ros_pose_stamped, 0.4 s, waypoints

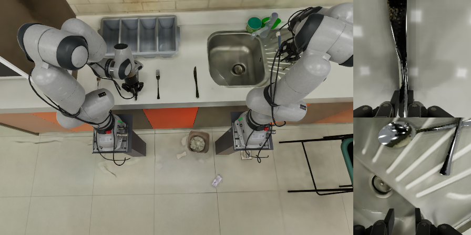R 389 -625 97, 1 28 -96, -75 -63 -19, 32. L 204 279 18, -34 -3 -94, 3 -100 2, 16. Camera -291 13 1241, 26 1 -96, -2 -100 -1
right_pose: {position: {x: 0.3892, y: -0.6250, z: 0.0968}, orientation: {x: -0.901, y: 0.410, z: 0.056, w: 0.131}}
right_gripper: {position: 0.0317}
left_pose: {position: {x: 0.2039, y: 0.2787, z: 0.0181}, orientation: {x: 0.985, y: 0.011, z: -0.173, w: 0.011}}
left_gripper: {position: 0.0162}

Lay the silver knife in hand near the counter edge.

right_pose: {position: {x: 0.3898, y: -0.6857, z: 0.0854}, orientation: {x: -0.885, y: 0.461, z: 0.029, w: 0.057}}
right_gripper: {position: 0.0314}
left_pose: {position: {x: 0.2058, y: 0.2821, z: 0.0220}, orientation: {x: 0.985, y: 0.011, z: -0.169, w: 0.003}}
left_gripper: {position: 0.0005}
